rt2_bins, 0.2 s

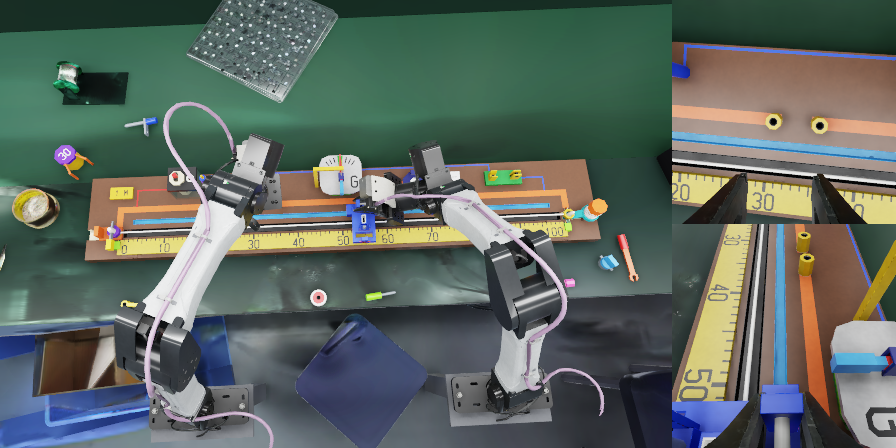R 400 -40 89, 4 87 -49, 100 -1 6, 16. L 413 171 171, 38 8 -92, 6 -100 -6, 29. Camera 81 24 1084, 27 -1 -96, -5 -100 0

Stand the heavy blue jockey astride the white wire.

0 128 129 126 128 125 128 255 128 128 128 128 128 128 171
